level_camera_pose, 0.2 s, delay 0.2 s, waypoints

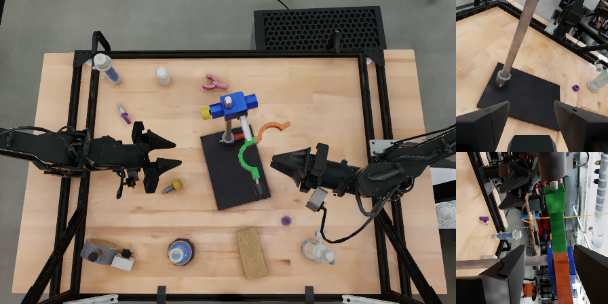R 98 652 122, -96 9 25, -6 -99 13, 36. L -135 757 160, 86 48 14, 35 -38 -86, 49. Camera 949, -1 98 21, 100 1 0
R525663280404509525494401513036 L466689290586548514535462414049

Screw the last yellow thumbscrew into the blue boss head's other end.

R525666278402511519492402516037 L466692289581556514539465415050
